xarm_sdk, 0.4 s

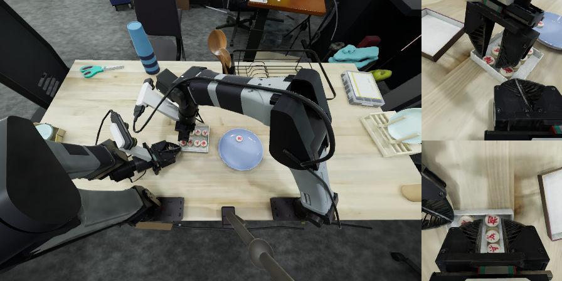R 280 165 20, 0 23 -97, 100 -5 -1, 34. L 206 181 31, 52 -77 -37, -79 -60 14, 0. Camera 21 65 525, 40 -1 -92, 0 -100 2
right.set_servo_cartesian([279.9, 164.6, 19.7, -179.4, -13.3, 87.2])
right.set_gripper_position(308)
left.set_servo_cartesian([206.1, 180.7, 31.0, 159.6, -66.9, -34.0])
left.set_gripper_position(0)

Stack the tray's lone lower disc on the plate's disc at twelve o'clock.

right.set_servo_cartesian([279.1, 164.4, 18.2, -179.4, -13.4, 87.2])
right.set_gripper_position(298)
left.set_servo_cartesian([204.0, 181.5, 26.3, 161.9, -65.5, -36.1])
